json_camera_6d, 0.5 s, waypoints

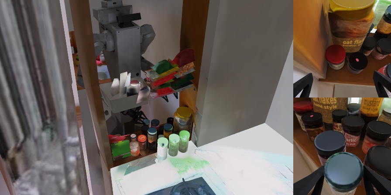R -13 184 2009, 86 50 -9, -38 52 -77, 56. L 202 13 2030, 38 89 -23, -87 27 -41, 89. Camera 1374, 0 -83 -56
{"right": {"position": [-0.013, 0.184, 2.009], "rotation": [0.331, -0.697, -0.636, -0.380, 0.519, -0.766], "gripper": 0.056}, "left": {"position": [0.202, 0.013, 2.030], "rotation": [0.305, -0.358, -0.882, -0.871, 0.269, -0.410], "gripper": 0.089}}

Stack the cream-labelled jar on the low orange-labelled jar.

{"right": {"position": [-0.009, 0.110, 1.958], "rotation": [0.307, -0.706, -0.638, -0.397, 0.514, -0.760], "gripper": 0.041}, "left": {"position": [0.202, 0.013, 2.030], "rotation": [0.304, -0.358, -0.883, -0.871, 0.270, -0.410], "gripper": 0.089}}
